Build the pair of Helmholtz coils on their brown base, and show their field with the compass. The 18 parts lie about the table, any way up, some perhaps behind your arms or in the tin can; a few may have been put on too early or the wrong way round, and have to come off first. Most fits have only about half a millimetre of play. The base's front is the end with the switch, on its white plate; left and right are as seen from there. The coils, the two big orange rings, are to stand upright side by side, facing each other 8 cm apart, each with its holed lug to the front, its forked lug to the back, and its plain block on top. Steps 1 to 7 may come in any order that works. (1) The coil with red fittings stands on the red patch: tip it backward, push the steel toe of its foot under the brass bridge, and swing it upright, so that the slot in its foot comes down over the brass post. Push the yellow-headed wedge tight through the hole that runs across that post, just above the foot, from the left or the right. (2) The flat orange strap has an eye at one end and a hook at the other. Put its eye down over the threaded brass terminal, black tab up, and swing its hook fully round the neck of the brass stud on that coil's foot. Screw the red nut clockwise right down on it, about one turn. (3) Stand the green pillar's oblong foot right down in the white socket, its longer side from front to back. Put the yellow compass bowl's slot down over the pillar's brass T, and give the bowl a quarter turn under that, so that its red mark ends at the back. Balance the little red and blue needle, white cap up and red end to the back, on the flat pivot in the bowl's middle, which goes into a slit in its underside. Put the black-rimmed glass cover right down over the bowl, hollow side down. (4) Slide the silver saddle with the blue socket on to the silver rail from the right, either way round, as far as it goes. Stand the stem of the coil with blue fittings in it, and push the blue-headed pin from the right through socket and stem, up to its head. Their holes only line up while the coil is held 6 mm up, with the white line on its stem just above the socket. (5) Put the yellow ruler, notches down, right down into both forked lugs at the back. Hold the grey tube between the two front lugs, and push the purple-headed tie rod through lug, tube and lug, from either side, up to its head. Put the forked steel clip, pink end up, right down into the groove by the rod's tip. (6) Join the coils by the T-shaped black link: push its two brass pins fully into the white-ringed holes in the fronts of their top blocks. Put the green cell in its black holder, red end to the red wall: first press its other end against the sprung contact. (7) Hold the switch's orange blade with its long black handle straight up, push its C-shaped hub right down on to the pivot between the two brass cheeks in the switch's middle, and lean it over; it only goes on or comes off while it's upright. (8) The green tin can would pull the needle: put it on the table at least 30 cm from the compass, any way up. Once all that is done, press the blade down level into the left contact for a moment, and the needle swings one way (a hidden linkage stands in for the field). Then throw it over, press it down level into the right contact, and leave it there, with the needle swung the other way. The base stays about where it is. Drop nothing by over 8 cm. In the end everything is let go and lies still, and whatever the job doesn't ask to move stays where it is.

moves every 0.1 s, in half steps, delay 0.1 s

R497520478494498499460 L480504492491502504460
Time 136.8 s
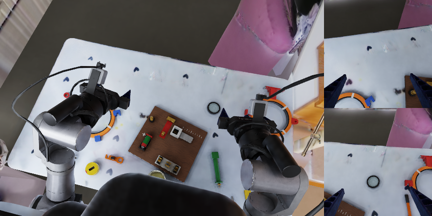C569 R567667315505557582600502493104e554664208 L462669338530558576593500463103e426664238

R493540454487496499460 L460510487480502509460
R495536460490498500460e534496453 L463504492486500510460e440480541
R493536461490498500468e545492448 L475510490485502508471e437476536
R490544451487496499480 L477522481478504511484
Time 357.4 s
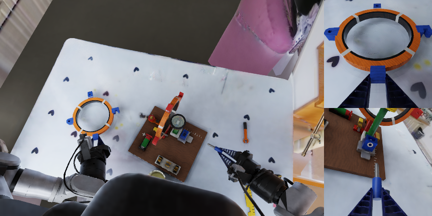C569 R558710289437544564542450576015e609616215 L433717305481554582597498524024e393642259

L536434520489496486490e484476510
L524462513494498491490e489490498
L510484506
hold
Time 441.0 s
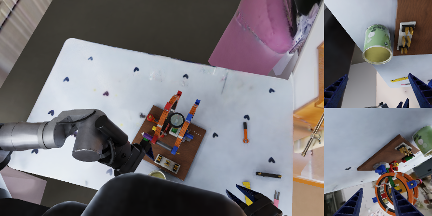C569 R563697252454567558411467467046e603599169 L488694265538590477551500586098e394627275

R552542459494518483500e466510451 L512526489500498500500
R533526474496512491500e473512463 L506518492
R535524473495510489500 L506516492
R543530463494512483500 L509520494500498502500
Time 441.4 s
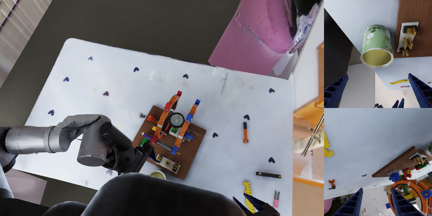C569 R570704245466573559406475477046e598600162 L490697264538590478551500586098e396630275

R548538452490516482500 L510524491
R532524470493510489500 L506516492
R529520468493508487500 L504516493498498500500
R538524460491508481500 L507518494
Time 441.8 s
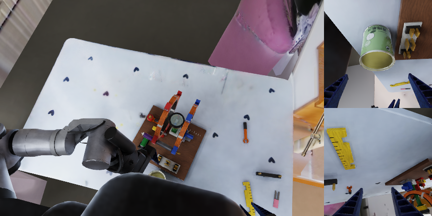C569 R578709238479579557402483487046e595600157 L492701262538590479550500587098e398633274

R535526457492510483500 L506518492500498502500
R528518469493508487500 L505514495
R524516472493506489500 L504512493
R519512477496504491500 L503510497
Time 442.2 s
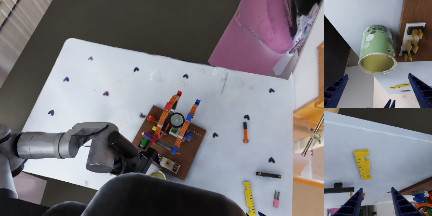C569 R584714230490584553401493493046e592599154 L493704261537590479549500587098e400635274

R518510479496504493500 L501508498498498500500
R517508484496502493500 L501508498
R514508489496502493500 L501508498
R510506491 L502506500
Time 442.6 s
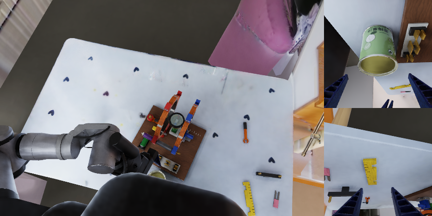C569 R587716227495586551400497496046e590599153 L494705260537590479549500587098e400636273

R506506490499502496500 L502504500
R508506490 L502504500
R510506489497502497500 L502506500
R508504492 L500506500
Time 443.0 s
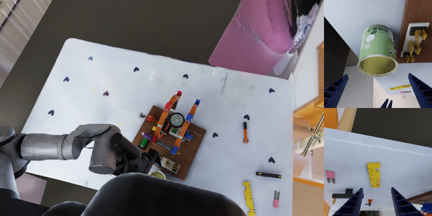C569 R588717225498586551400499497046e589600152 L494706260537590479549500587098e401637273

R505502495
hold
hold
hold
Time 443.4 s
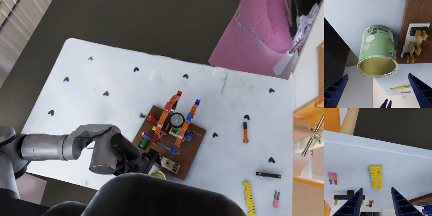C569 R589717225498587550400499497046e590601152 L494706260537590479548501587098e401638273

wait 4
R500520510 L507524496
R502538516 L511542493
R500532518500500498500 L506538490
R499526515 L505530495
R499524513 L507528496
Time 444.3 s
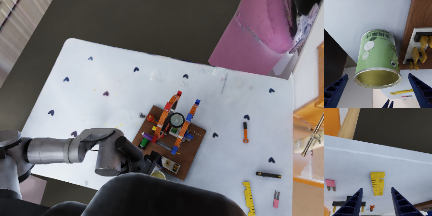C569 R589723227499587549400500497046e591606154 L496713259537590479549500587098e403641271

R501522512 L505526497
R500518510 L505520497
R499510506 L501512498
R499508504 L501510498
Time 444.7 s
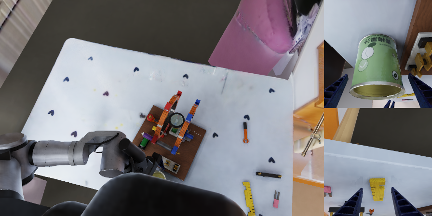C569 R589727228499587549400500497046e591609156 L497717259537590479549500587098e404643270

R499510506 L502510500
R500510508 L504510499
R499510506 L504512499
R499510506 L503512497
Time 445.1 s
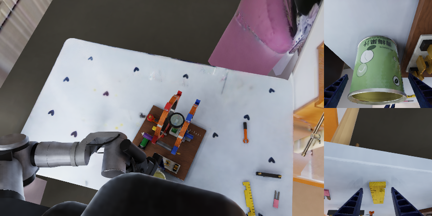C569 R589729229499587549400500497046e592611156 L498720259537590479549500587098e405644269

R499510506 L501510498
R501504506500498500460 L501506498500498500460
R500502502500498500460 L500502500502498500460
R500500502500500500468 L501500498500500500460
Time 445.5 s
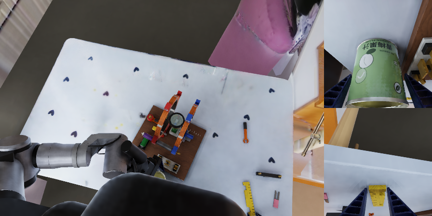C569 R589730230499587549400500496025e592612157 L498721258537591480548500588072e405644269

R499500502500500500476 L501498498500500500460
R499500502500500500477 L500498500500500500460
R499500502500500500477 L500498500500500500460
hold
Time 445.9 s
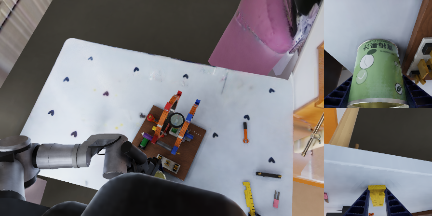C569 R589730230499587549400501496025e592611157 L498721258537591480548500588073e405644269

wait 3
R498466509501498498490 L491480498
R496430517503498497490 L484462500
R491432539508494490490 L477462506
R487454557511490485490 L473472508
R483460566512488483490 L467478508
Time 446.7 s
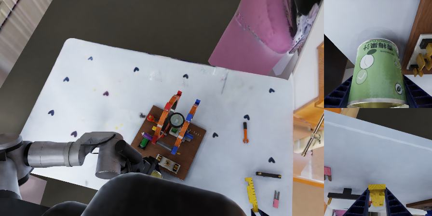C569 R588719236503585553401508493025e594606157 L493715259537591480548500588073e401640269

R488474544508492490490 L481486505
R486476544508492490490 L477494507
R489474556511490485490 L465496510
R482464572514488482490 L454498515
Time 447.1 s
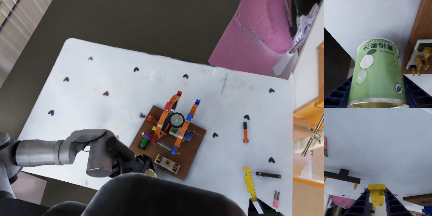C569 R586713247508581559403519487025e594608158 L487713260537591480548500588073e395636269

R488478544510494489490 L473498508
R486476546510492489490 L474500510
R487472557511490485490e514520525 L464498513
R482464572512488483490e518526531 L453500517
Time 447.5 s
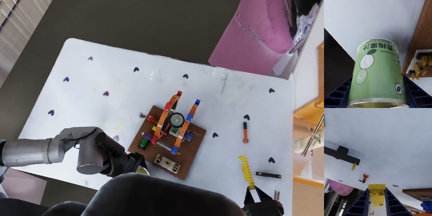C569 R584708257512575565406530483025e595612161 L480713262537590479548500587073e390631267

R486478544508492490490 L472500511
R486478546510492489490 L472500511
R487472557511490485490 L464500513
R484464572514488482490 L453502517
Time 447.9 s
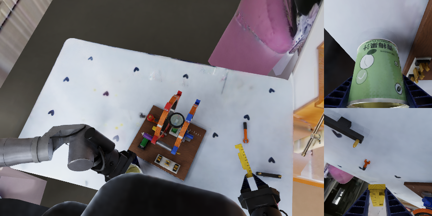C569 R582703267515569570411541479025e597617165 L473713264537590479549500587073e385626266

R488476544508494490490 L470502511
R488478544508494490490 L470500511
R487472557510490483490 L462500513
R484464570514488482490 L451502518
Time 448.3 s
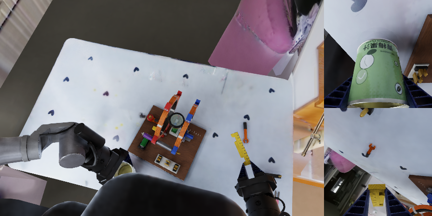C569 R580698278518563576418552477025e598622170 L466712266538590479549500587073e382620264

R488478544510492489490 L470502511
R490478544507492488490 L472500513
R489474556508490484490e507524539 L464498515
R486464571514488482490 L451502520
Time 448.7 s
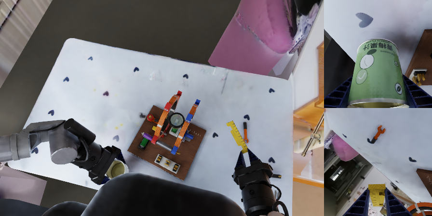C569 R577693288519556581425562475025e598628175 L459712268538590479549500587073e379615263

R490478544510494489490 L468502512
R492478543508494490490 L468502512
R489472556510490483490 L462500513
R486464569514488480490 L451502518
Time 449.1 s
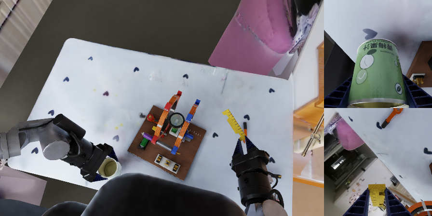C569 R575687299519547586434571475025e598632182 L451712270538590479549500587073e377611261

R489480542508494490490 L470502513
R492478543508494490490 L470502513
R489474556510490483490 L462500513
R486464569514488480490 L451500518
